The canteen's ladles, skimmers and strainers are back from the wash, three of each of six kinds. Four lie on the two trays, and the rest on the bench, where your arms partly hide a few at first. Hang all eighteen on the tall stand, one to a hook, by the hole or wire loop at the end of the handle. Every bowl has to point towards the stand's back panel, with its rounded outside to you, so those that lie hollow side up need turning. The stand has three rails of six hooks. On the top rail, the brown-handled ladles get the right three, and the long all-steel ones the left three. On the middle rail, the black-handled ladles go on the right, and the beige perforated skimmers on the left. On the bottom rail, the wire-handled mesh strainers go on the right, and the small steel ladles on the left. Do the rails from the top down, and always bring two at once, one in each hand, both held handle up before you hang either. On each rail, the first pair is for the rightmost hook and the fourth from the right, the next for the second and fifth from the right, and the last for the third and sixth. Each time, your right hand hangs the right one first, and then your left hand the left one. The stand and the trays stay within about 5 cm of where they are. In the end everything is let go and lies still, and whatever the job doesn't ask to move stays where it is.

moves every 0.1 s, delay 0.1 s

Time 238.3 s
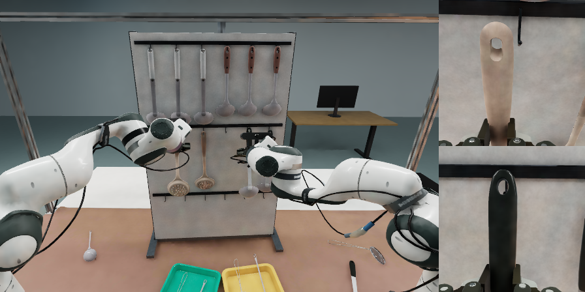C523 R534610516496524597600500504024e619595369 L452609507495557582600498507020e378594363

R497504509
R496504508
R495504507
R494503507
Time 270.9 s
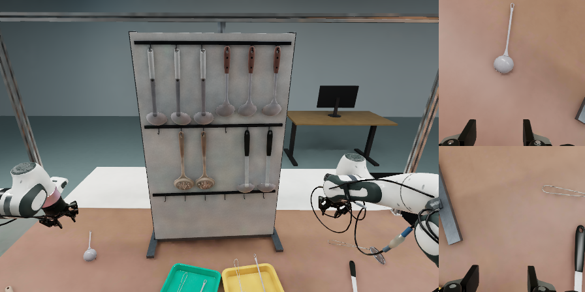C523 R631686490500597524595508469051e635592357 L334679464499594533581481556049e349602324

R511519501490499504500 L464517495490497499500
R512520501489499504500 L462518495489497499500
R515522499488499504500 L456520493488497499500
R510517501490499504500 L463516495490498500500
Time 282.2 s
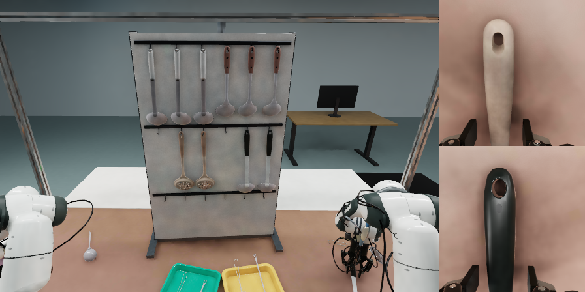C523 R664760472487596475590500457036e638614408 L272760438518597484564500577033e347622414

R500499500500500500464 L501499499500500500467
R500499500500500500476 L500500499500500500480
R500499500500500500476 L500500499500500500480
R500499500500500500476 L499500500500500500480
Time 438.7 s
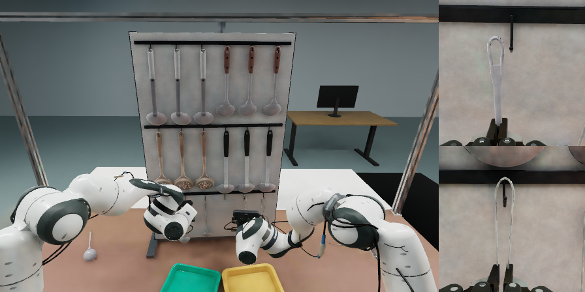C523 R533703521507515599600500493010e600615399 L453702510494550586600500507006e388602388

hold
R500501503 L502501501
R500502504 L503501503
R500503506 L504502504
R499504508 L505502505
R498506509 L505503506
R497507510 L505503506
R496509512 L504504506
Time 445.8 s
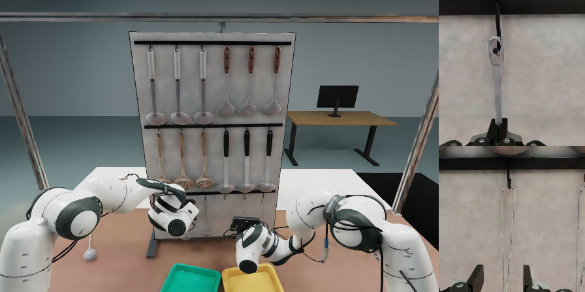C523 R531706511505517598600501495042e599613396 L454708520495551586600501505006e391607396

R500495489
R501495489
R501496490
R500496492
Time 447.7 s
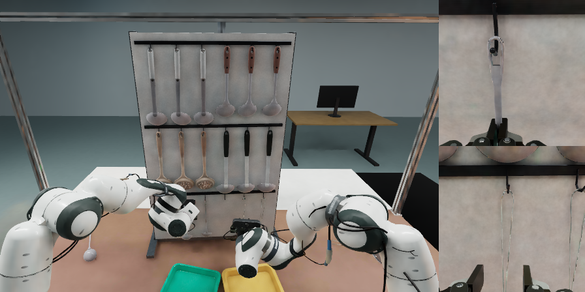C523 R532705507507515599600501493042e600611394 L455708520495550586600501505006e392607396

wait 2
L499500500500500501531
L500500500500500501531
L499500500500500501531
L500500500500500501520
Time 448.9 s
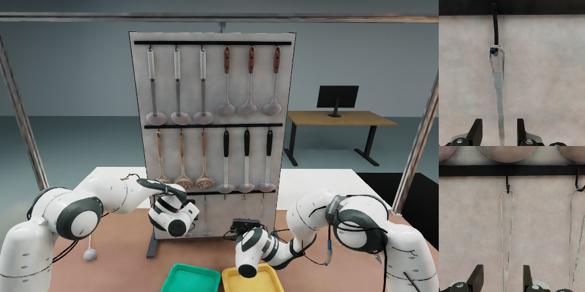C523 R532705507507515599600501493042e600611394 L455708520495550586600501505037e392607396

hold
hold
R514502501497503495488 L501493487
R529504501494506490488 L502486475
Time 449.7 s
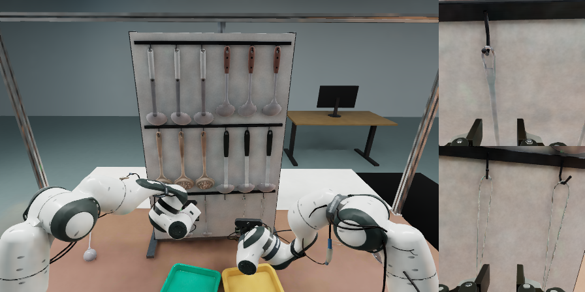C523 R542709509518522596598488484030e601611394 L457704514496550587600502503037e391604391

R541496495491506489500 L481479463493497505505
R545496494490506488500 L472482464489496509505
R540496494492505490500 L472486470489496508505
R542496494491506489500 L468489477488496510500
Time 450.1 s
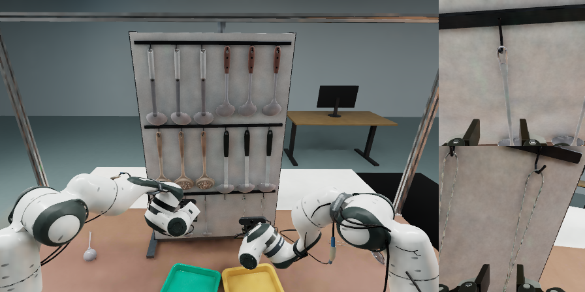C523 R553710509528528592594475479030e603610394 L453699506490556582599510505043e387600384

R545497494490506488500 L464494481486496511500
R539497494491505490500 L468498486487496510500
R542497494490505490500 L469499486484498509500
R545498493489506489500 L469500485482499508500
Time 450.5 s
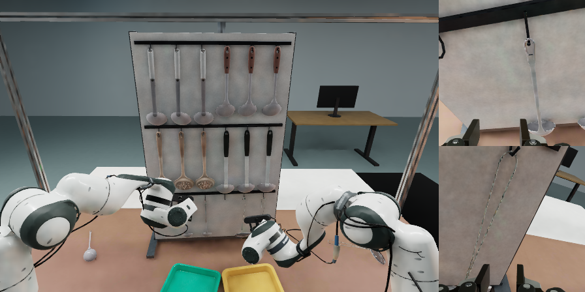C523 R564712508538533587589462476030e606608393 L444698503481564575597522506043e385598381

R539497493490505491500 L474499485484500507500
R542496493489505491500 L475497484484501506500
R545497492488506490500 L477498481482502505500
R539496493490505492500 L481498481484502503500
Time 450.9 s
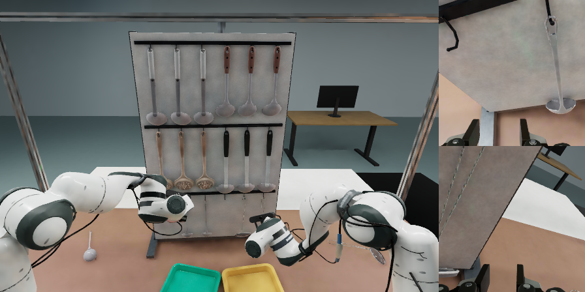C523 R576714507547538579583449475030e608607393 L438699500476574563595531500043e383597379

R541497492488504492500 L483498480483504502500
R544498490486504492500 L484498477482505501500
R537498490488503493500 L487498479484504500500
R540497490487503494500 L489497478484506499500
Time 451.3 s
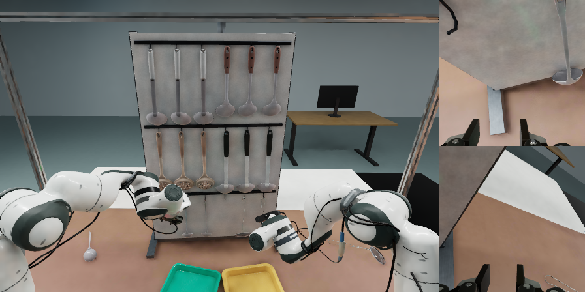C523 R588716506555543571576439478030e610606392 L434699495476583550593534489043e381597377

R543498489485504494500 L491496476483508497500
R536498490487503495500 L493496479485507497500
R539498490486503495500 L495495478485508495500
R542499489484502495500 L497494476484509493500
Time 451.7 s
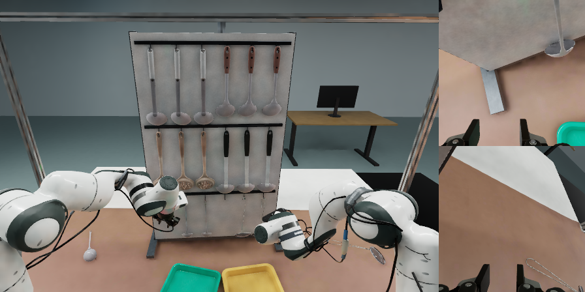C523 R599717504562549562571431484030e613605392 L432700490480590538592530476043e380596376

R535498489487502497500 L498494479487508494500
R538498489486501498500 L500492480488510492500
R541499488484501498500 L503491478487511490500
R533498489486501498500 L503492481489509491500
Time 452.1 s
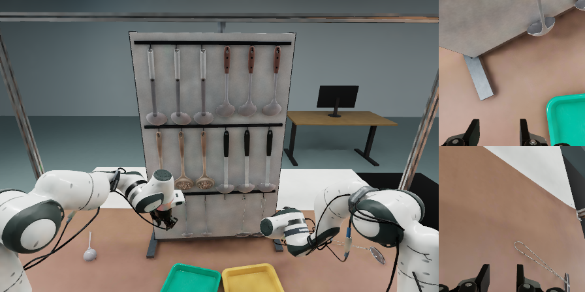C523 R610720502566555551567426494030e616604392 L434700485490596526590520462043e379595374

R536498488485501499500 L504489481490510490500
R539499487482501500500 L507487480490512488500
R530498489486500501500 L506488483492509489500
R534498490485499501500 L508486483493511488500
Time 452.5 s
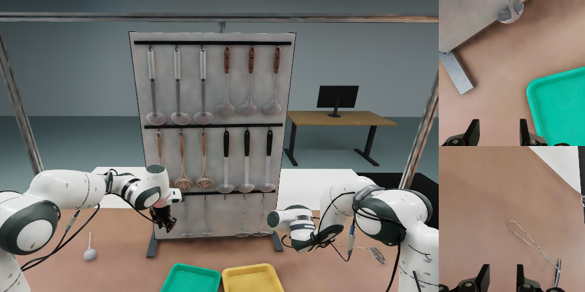C523 R620722499568562539565425506030e619604392 L436698480501599516586507449043e378595372

R537499490483499502500 L511484482493512485500
R542500488480498503500 L516481481493515482500
R545500490479497505500 L518478481493516480500
R545499492479496506500 L519474483495516480500
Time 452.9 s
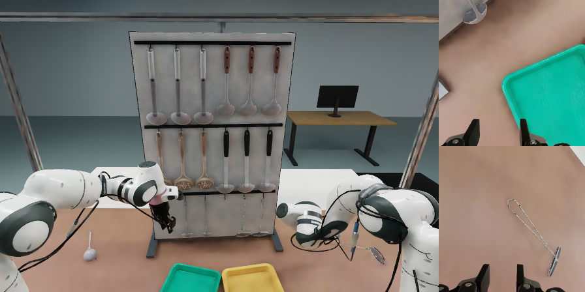C523 R632724496566570526566429522030e623603392 L441695476517598506577491437043e376594370

R544499494480496507500 L521471484497516479500
R541498496481495509500 L523468486500516478500
R538498499481494510500 L524465488501515477500
R537497503482492512500 L524463491503515477500
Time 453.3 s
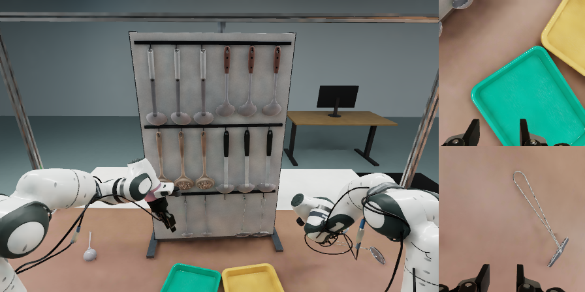C523 R645726493559580511570442540030e628603392 L448688471537593499560475424043e374594368

R537496506483491513500 L523461492504514476500
R537496511485490514500 L522459495506513476500
R536497514487490515500 L522457497507512476500
R535498518488489515500 L520454499509510476500
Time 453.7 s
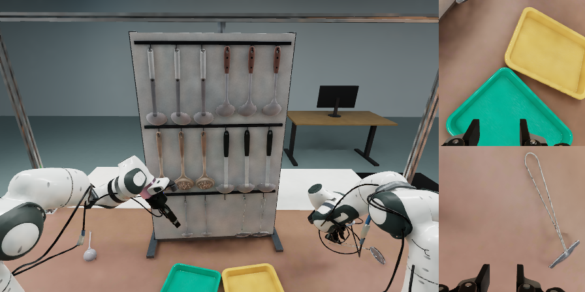C523 R656725493547588500573461557030e633603393 L455679469556582495541467415043e373593366

R534500521490488516500 L519452501510509476500
R534500526492487517500 L517450503512508476500
R535500530493486517500 L515449504513508476500
R535498535496485517500 L514448505514507476500
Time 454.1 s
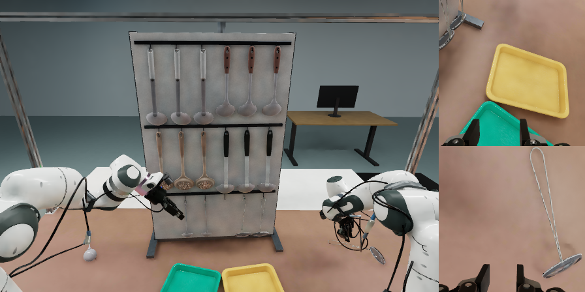C523 R667725497531595495570481569030e639605395 L461667469573568495523469408043e371593364

R535496538497485518500 L512448505514506476500
R534496540499484518500 L511447506515505476500
R534496541500484517500 L510447507515504476500
R530508537501486515500 L509449508515503478500
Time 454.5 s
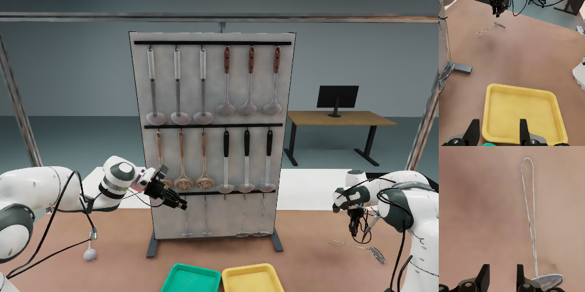C523 R678723506513599498559494580030e646609400 L466654470587550497509479403043e369593362

R524518532500489512500 L507454508513503480500
R517525527500491510500 L505459507511502483500
R509520520500495507500e520524519 L502470507507500488500
R504518515500497505500 L501474507506499489500
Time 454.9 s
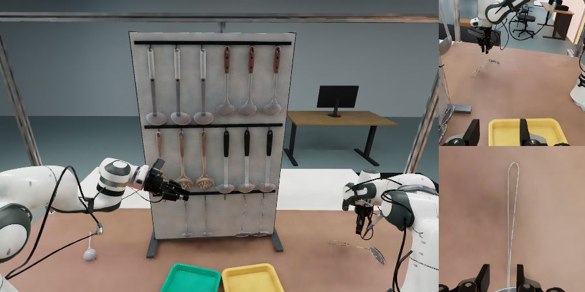C523 R685729512503600499551499586030e654615405 L468644471593536498502490400043e368593362

R501514510500498503500 L501476507505499490500
R502512508 L501477506505499490500
R502511507 L500479507504499491500
R503509507 L499480507503499492500
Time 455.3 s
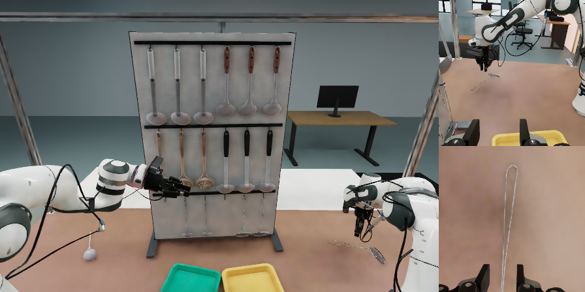C523 R684734513500600499550501587030e657619408 L469640472596529498500495400043e368593362

R504509508 L499482507503499493500
R505509508 L499483508503498493500
R505509509 L500483508503498493500
R505509509 L500484508502498493500
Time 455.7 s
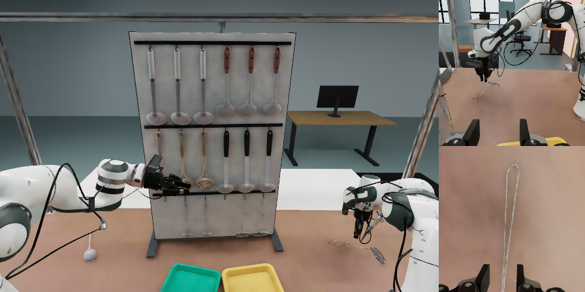C523 R684737513499600498550502587030e657620409 L469637472597525498499499400043e368593362

R506506508 L499487507501498494500
R506503508 L498489508501498495500
R506500508 L498491508500498496500
R506499508 L498492508500498497500
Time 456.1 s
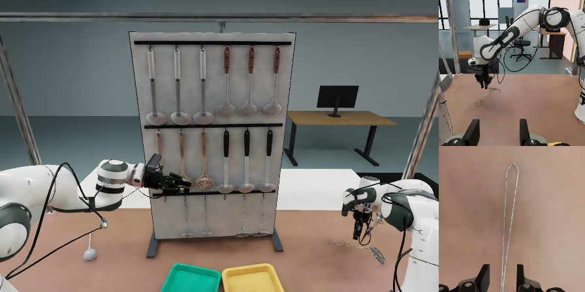C523 R684739514499600498550502587030e657621409 L470635472597523498498500400043e368593362

R506499507 L499492508500497497500
R506499507 L499493508500497497500
R505500506 L499494507500498497500
R505501504 L499497505
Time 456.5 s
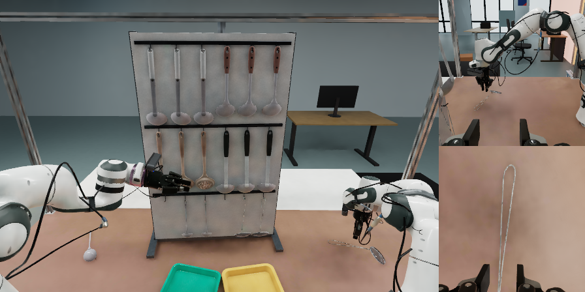C523 R685738515499600499550501587030e658621410 L469634473598521499499500400043e367593362

R504501502 L500499504
R503501500 L500501502
R502500500 L501501502
L501502501
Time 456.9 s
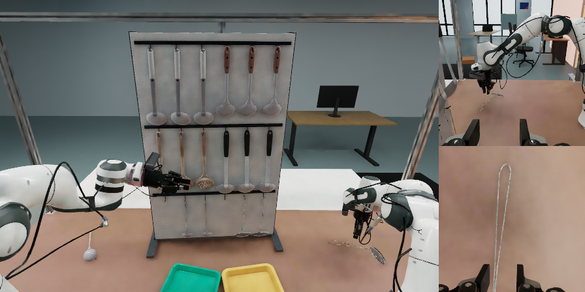C523 R686739516500600500549500587030e658622410 L469633473598520500500500400043e367593362

L501502501
L501502502
L501502502
L500502502
L500501502
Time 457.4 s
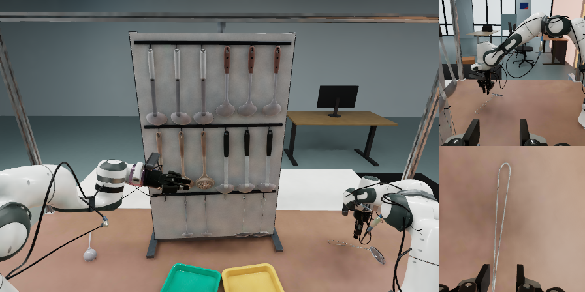C523 R686739516500600500549500587030e658622410 L469633473598520500500500400043e367593362

hold
hold
hold
R497499500498501498512 L487506506496496503495
R493498502497501496512 L475514510493492505495
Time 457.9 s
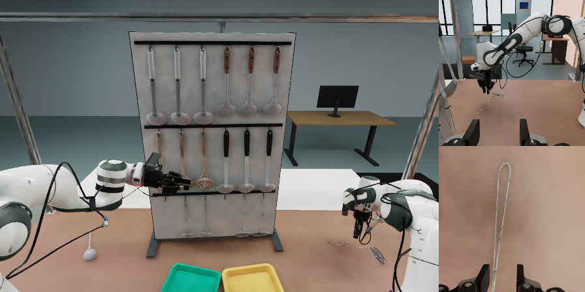C523 R686739516501600500549500587030e657622410 L469633474598520500500500400043e367593362

R489498503496502494512 L464520513490489506495
R486498503495502493500 L456525510488488508500
R486498503494502493500 L452527507487488509500
R487499503494502493500 L451526503487489509500
